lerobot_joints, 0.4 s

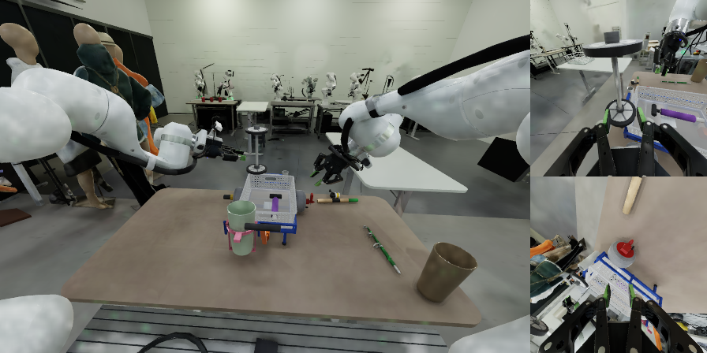R joints -4 5 15 -115 41 130 43, 604 -196 191, 17 56 -81, -78 -42 -46, 37. L joints 17 22 -31 -101 -80 131 115, 704 114 241, 32 -90 -31, -94 -34 1, 55. Camera -102 -27 571, 88 4 -47, 6 -100 1
{"right_j1.pos": -4.3, "right_j2.pos": 4.8, "right_j3.pos": 15.4, "right_j4.pos": -115.3, "right_j5.pos": 41.1, "right_j6.pos": 129.9, "right_j7.pos": 42.7, "right_grip.pos": 44, "left_j1.pos": 16.8, "left_j2.pos": 22.1, "left_j3.pos": -31.0, "left_j4.pos": -101.3, "left_j5.pos": -79.8, "left_j6.pos": 131.2, "left_j7.pos": 114.8, "left_grip.pos": 66}

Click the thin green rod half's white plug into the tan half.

{"right_j1.pos": -5.7, "right_j2.pos": -1.2, "right_j3.pos": 13.1, "right_j4.pos": -123.9, "right_j5.pos": 23.4, "right_j6.pos": 128.9, "right_j7.pos": 23.7, "right_grip.pos": 44, "left_j1.pos": 16.8, "left_j2.pos": 22.1, "left_j3.pos": -31.0, "left_j4.pos": -101.3, "left_j5.pos": -79.8, "left_j6.pos": 131.2, "left_j7.pos": 114.8, "left_grip.pos": 66}
